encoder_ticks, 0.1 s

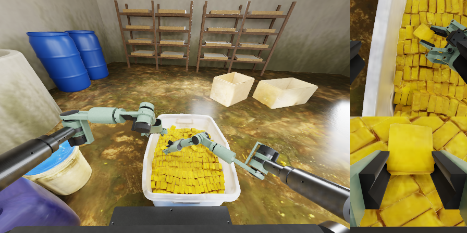R joints 146 -90 -132 -43 57 44 -24, 687 48 254, 37 56 -74, 85 -53 1, 36. L joints 13 83 -16 -93 -51 98 -98, 624 105 473, 42 2 -91, 8 -100 1, 74. Torso joints 159. Base. Camera 102 -2 1027, 79 -2 -61, -1 -100 2
3710,1026,547,1554,2700,2547,1770,36,2195,2987,1863,989,1464,3159,933,74,159,0,0,2048

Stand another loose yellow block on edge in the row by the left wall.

3710,1028,548,1545,2695,2553,1777,31,2195,2987,1863,989,1464,3159,933,75,159,0,0,2048
